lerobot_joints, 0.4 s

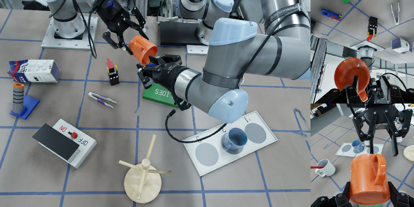R joints 102 -105 137 -164 -56 -12, 384 -6 296, 43 66 -62, 67 -69 -27, 67. L joints -97 -122 -64 -139 52 -29, 463 17 303, -72 -54 -43, 63 -77 -10, 44. Camera 881 -1 772, -51 8 -86, 2 100 8
{"right_j1.pos": 101.5, "right_j2.pos": -105.1, "right_j3.pos": 136.5, "right_j4.pos": -164.5, "right_j5.pos": -55.7, "right_j6.pos": -11.9, "right_grip.pos": 76, "left_j1.pos": -96.7, "left_j2.pos": -122.4, "left_j3.pos": -63.7, "left_j4.pos": -139.2, "left_j5.pos": 52.2, "left_j6.pos": -29.4, "left_grip.pos": 50}

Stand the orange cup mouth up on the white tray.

{"right_j1.pos": 101.5, "right_j2.pos": -105.1, "right_j3.pos": 136.5, "right_j4.pos": -164.5, "right_j5.pos": -55.7, "right_j6.pos": -11.9, "right_grip.pos": 30, "left_j1.pos": -97.6, "left_j2.pos": -121.1, "left_j3.pos": -66.8, "left_j4.pos": -136.8, "left_j5.pos": 51.5, "left_j6.pos": -30.3, "left_grip.pos": 50}
